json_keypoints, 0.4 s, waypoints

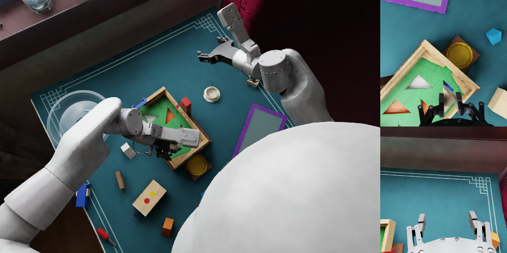R 466 -225 213, 80 12 -58, 13 -99 -2, 71. L 281 24 118, -25 -33 -91, -79 62 0, 19. Camera 124 56 916, 22 -14 -97, -52 -86 0
{"right": {"points": [369.7, -239.1, 283.0, 460.0, -179.9, 213.8, 472.1, -269.7, 212.1]}, "left": {"points": [311.5, 63.4, 227.4, 265.9, 36.5, 117.9, 296.8, 12.1, 118.1]}}

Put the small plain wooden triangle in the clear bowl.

{"right": {"points": [362.5, -248.1, 262.1, 457.6, -208.7, 193.4, 462.6, -268.9, 192.3]}, "left": {"points": [335.9, 99.9, 233.0, 299.2, 64.0, 123.7, 322.1, 50.3, 123.8]}}
